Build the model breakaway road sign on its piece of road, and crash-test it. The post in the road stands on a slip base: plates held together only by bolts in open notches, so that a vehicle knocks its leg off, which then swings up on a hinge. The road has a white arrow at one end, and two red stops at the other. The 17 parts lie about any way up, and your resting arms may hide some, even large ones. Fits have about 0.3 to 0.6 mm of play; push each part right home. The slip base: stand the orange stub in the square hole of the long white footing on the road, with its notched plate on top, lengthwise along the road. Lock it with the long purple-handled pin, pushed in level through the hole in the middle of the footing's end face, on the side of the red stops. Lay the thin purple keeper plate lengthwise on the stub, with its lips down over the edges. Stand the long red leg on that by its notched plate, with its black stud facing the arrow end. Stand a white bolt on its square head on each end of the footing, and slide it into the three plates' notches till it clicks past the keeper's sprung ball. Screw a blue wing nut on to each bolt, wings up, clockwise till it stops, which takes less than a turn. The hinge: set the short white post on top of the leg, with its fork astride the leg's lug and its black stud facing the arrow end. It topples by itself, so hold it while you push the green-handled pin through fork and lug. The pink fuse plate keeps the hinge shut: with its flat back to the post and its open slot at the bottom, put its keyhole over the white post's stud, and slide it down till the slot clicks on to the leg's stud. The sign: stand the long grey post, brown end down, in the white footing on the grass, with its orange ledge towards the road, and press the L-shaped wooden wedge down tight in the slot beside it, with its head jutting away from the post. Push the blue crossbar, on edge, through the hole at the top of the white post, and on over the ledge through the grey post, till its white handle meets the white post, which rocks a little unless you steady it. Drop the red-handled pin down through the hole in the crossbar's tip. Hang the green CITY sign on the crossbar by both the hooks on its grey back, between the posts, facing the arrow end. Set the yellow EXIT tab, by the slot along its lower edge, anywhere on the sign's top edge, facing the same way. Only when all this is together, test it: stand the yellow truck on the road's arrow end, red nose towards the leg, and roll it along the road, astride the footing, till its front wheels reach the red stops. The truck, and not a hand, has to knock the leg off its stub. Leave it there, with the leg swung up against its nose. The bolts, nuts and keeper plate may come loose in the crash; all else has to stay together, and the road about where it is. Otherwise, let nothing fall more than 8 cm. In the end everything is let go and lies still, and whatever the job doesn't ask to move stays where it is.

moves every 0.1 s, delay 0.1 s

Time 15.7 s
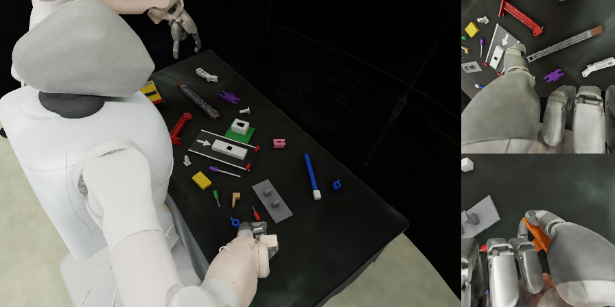C553 R533729337582549530550464422004e483629264 L453675503472594483554530579098e367616478

R504501503
R504501503
R504502503499500500499
R504502503
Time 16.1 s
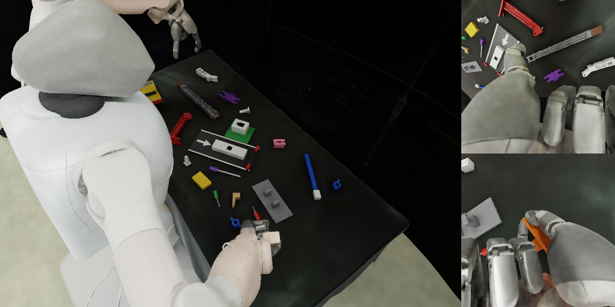C553 R535730339582549530551462423004e485630265 L453675503472594483554530579098e367616478

R504501503499500500499
R504501502
R503501502499500499499
R503501502
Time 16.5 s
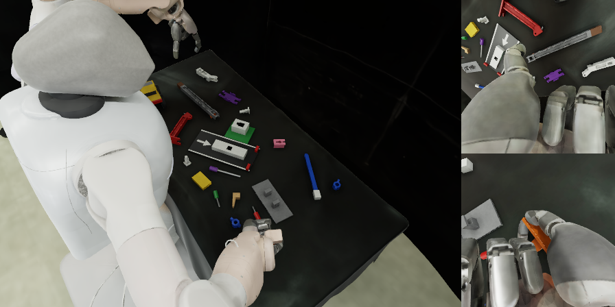C553 R536730340582550529551460423004e487631266 L453675503472594483554530579098e367616478

R502502501
R501503501
R500504501
R500504500
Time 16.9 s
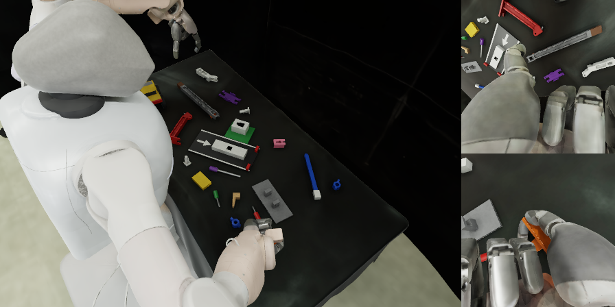C553 R537731340582549529551460424004e488631267 L453675503472594483554530579098e367616478

R501503500
R501503501
R500503501
R500503500
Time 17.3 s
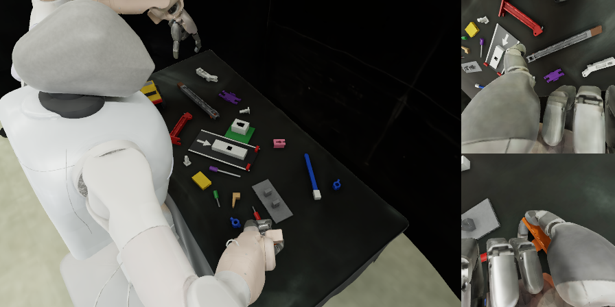C553 R537733340582549529551460424004e489632268 L453675503472594483554530579098e367616478

hold
hold
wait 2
R499501499499500500514
R499501499499500500508
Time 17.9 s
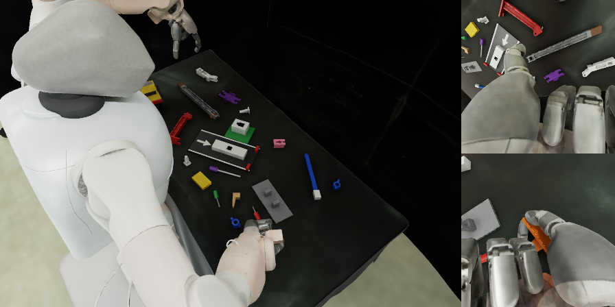C553 R537733341582549529550460423004e489632268 L453675503472594483554530579098e367616478

hold
hold
hold
hold
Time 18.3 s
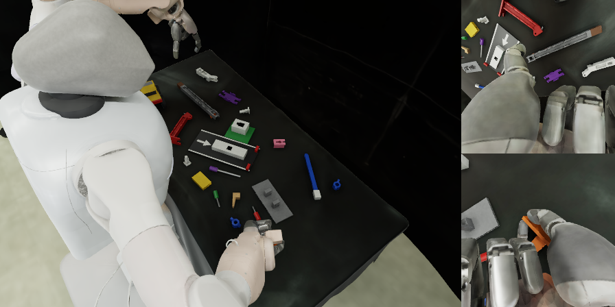C553 R537733340582549528550459424009e489632268 L453675503472594483554530579098e367616478

hold
R500499500500500500525
R500499500500500500525
R500497501500500500513
R499496502
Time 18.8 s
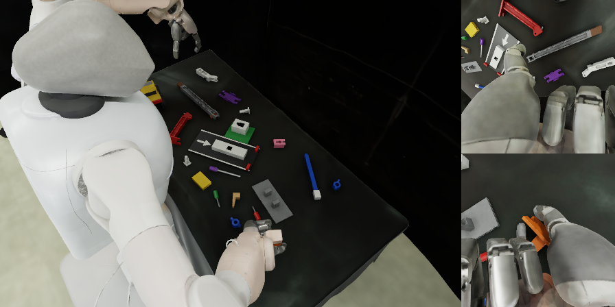C553 R537733340582549528551459424029e489632268 L453675503472594483554530579098e367616478

R498493502
R498490503
R497488504
R497487504
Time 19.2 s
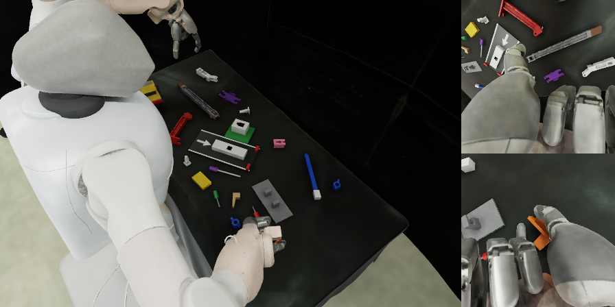C553 R536730342582549528551459424030e487631266 L453675503472594483554530579098e367616478

R497487504
R497487504
R497487504
R497487504
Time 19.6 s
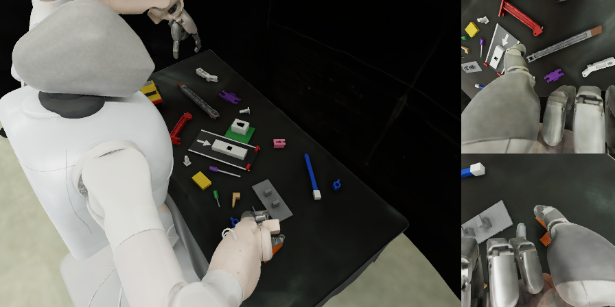C553 R535724343582549528551459424030e484630264 L453675503472594483554530579098e367616478

R497487504
R497489503
R498495501
hold
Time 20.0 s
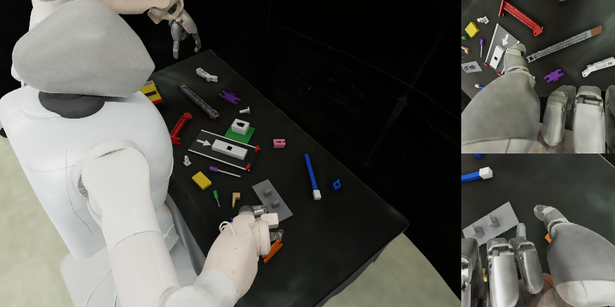C553 R534720345582549528551459424030e482629263 L453675503472594483554530579098e367616478

hold
hold
R496502495500499502500e496498498
R485508481500497507500e488491494
R473512465499496512500e480483490
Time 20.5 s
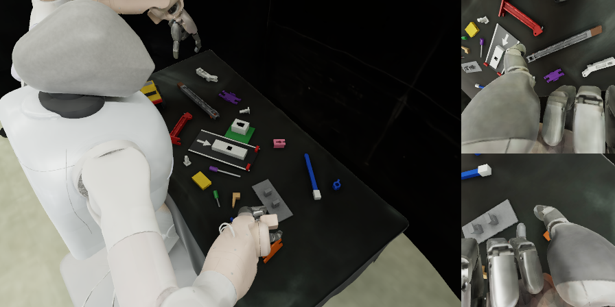C553 R531721343580552530553461425030e480628262 L453675503472594483554530579098e367616478

R466511456498496514500e476477491
R468506458498497513500e479476493
R478503470498499509500e486483497
R492501488499500504500e495493499
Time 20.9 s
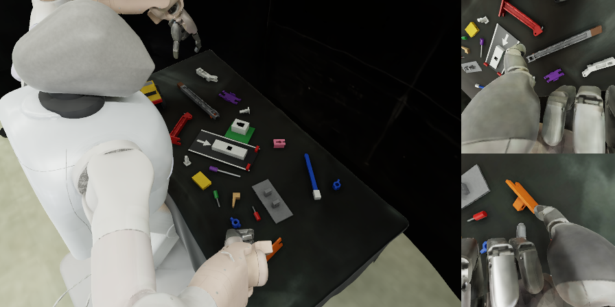C553 R519724327568566532563470429030e472620259 L453675503472594483554530579098e367616478

R499500498
hold
hold
hold
R504503502500499500488
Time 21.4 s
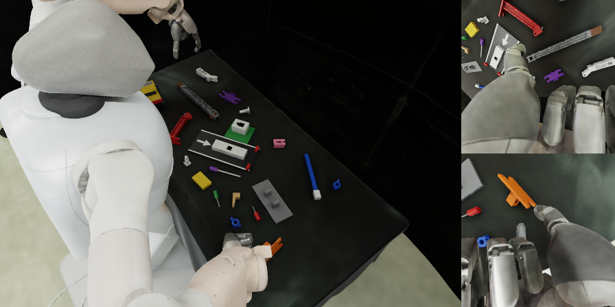C553 R518724325566568532564471429030e472619259 L453675503472594483554530579098e367616478

R508507504500499500488
R510509505500499500494
R510509505
R509508505
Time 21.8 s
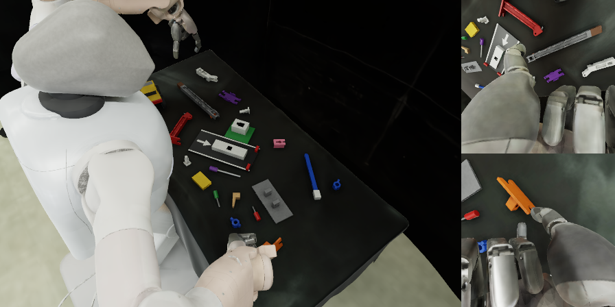C553 R521727326566568532565471430020e475621260 L453675503472594483554530579098e367616478

R508508505500499500500
R507507504
R505505503
R504504503
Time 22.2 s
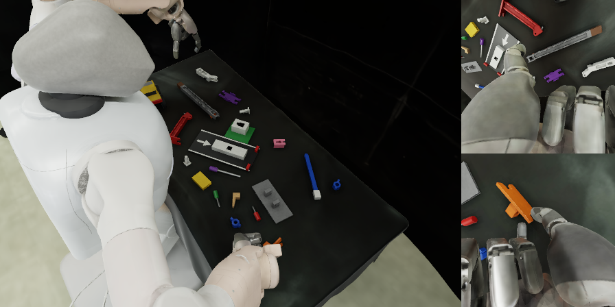C553 R524730328565568533566471430020e480624262 L453675503472594483554530579098e367616478

R505505503
R505505503
R505504502
R505504502
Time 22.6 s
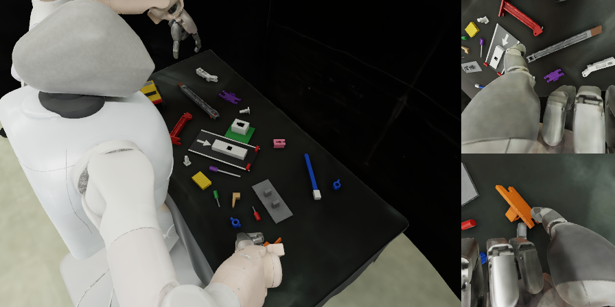C553 R526732329565568533566471430020e482625263 L453675503472594483554530579098e367616478

R503503502
R501501501501500500481
R501500500501500500481
hold
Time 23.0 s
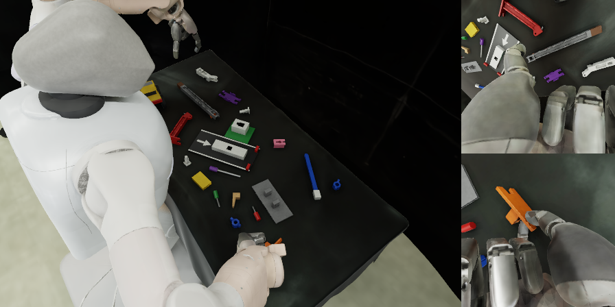C553 R527733329565568533566471430003e483626264 L453675503472594483554530579098e367616478

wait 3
R500499500
R500498500
R500496500
R500491500
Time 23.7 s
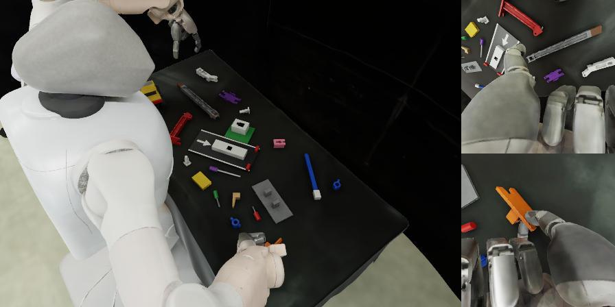C553 R527733329565568534566472430003e483626263 L453675503472594483554530579098e367616478

R500487500
R500486499
R500491499
R500496499
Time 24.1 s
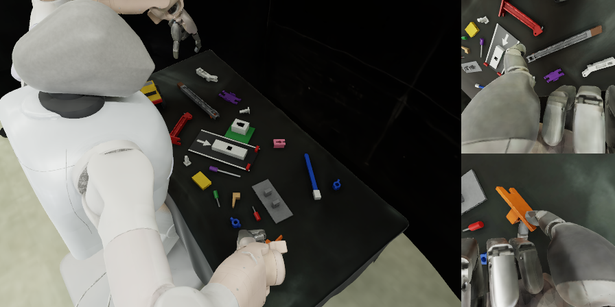C553 R527728330565568534566472430003e480624262 L453675503472594483554530579098e367616478

hold
hold
hold
R501500503500499499500e501501500
R501498512501496498500e503505501
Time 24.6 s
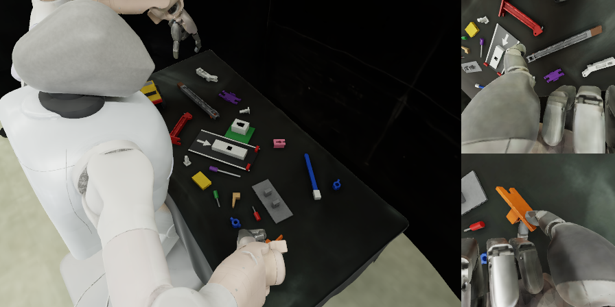C553 R527727330565568534566471430003e480624262 L453675503472594483554530579098e367616478

R501496525503492496500e507509503
R502493537505487494500e511512506
R502489546507484492500e515514508
R502485553507481490500e518514511
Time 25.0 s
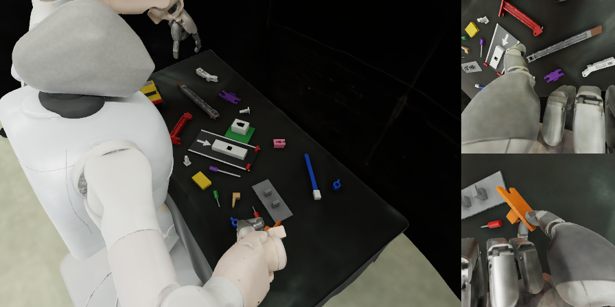C553 R528725342564561547573470439003e483628264 L453675503472594483554530579098e367616478

R501480558506477487500e521513514
R501474561506475485500e524509518
R500470559505473483500e525504520
R498469554503472481500e525499522
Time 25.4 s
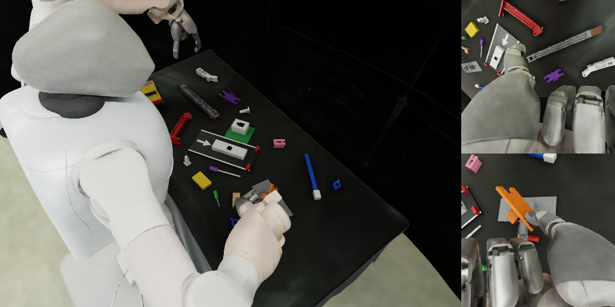C553 R529716366553543573583457464003e492632270 L453675503472594483554530579098e367616478

R499468548501473479500e525491523
R503464543499473476500e524482525
R507460538497473472500e522475525
R510462529495476473500e516471522
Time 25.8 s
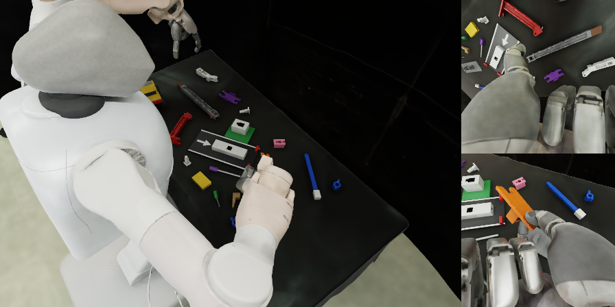C553 R529702386531529590572431498003e502628280 L453675503472594483554530579098e367616478

R513465519493479474500e510469519
R516467512492482474500e505467516
R518468507492486475500e501468513
R519469503492488477500e497470510
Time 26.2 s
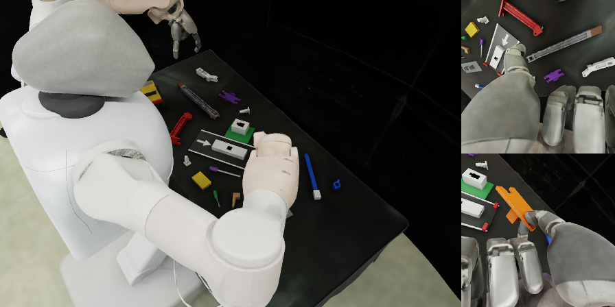C553 R535687393515531594537410524003e506615287 L453675503472594483554530579098e367616478

R518472499492491481500e495473507
R516477497493494484500e494478505
R512483497495496488500e495484503
R507489498498498494500e497490501
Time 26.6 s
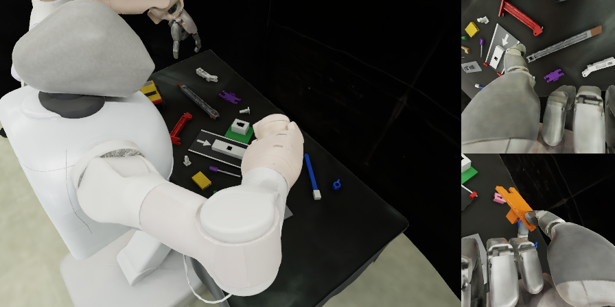C553 R542676393513537592508407536003e504605290 L453675503472594483554530579098e367616478

R502496499e499497500
hold
hold
hold
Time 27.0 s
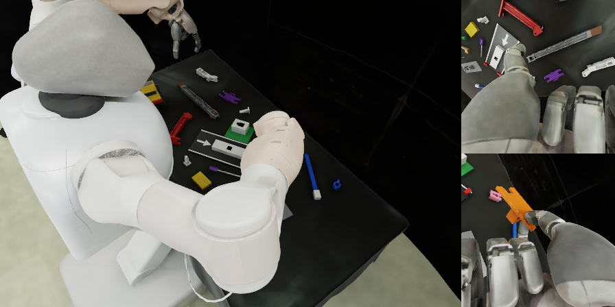C553 R543674393513538592504407538003e504602291 L453675503472594483554530579098e367616478

hold
R504503501499499498500e502498504
R514513501497498494500e506497513
R524526502494496489500e511496525
R529537505492492486500e516498536
R528546511492487484500e519503546
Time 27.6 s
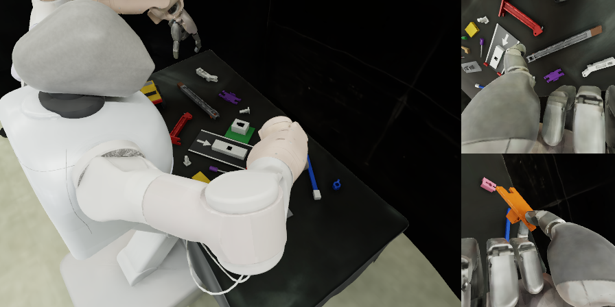C553 R551682393513542590491410543003e507602299 L453675503472594483554530579098e367616478

R520552518492483483500e519511552
R508557524493479484500e518519556
R494558529496477488500e514527555
R482556530498477491500e510531549
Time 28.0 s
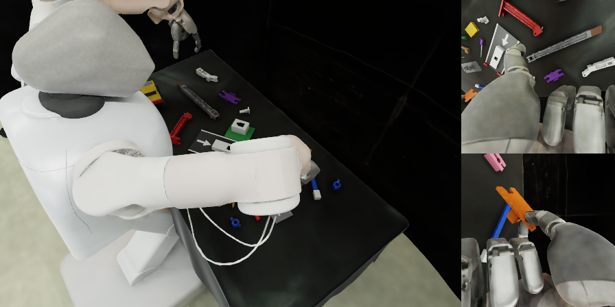C553 R558705402500549587458421544003e515607320 L453675503472594483554530579098e367616478

R475550529499479494500e505532542
R474539523500483497500e502527532
R482523514501490499500e500516518
R493508505501496500500e500506507
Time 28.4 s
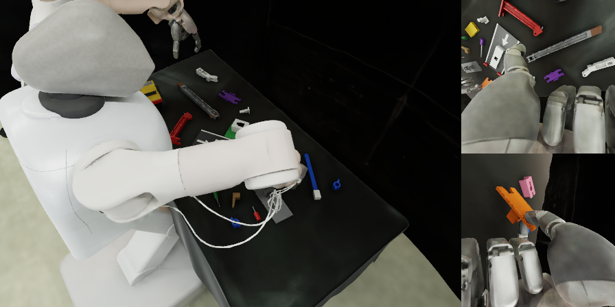C553 R548723413480550584442425531003e517619336 L453675503472594483554530579098e367616478

hold
hold
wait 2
R500501500
R500503500
